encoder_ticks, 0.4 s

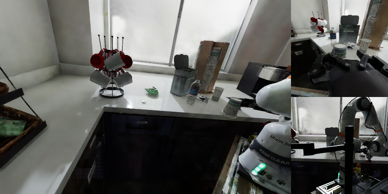R joints -82 3 -28 -157 65 87 18, 294 153 117, -9 99 -12, 100 9 -2, 88. Camera -655 160 392, 68 60 -42, 70 -71 11
1113,2086,1734,263,2784,3037,2254,88

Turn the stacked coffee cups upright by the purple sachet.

1094,2145,1723,286,2742,3000,2212,88
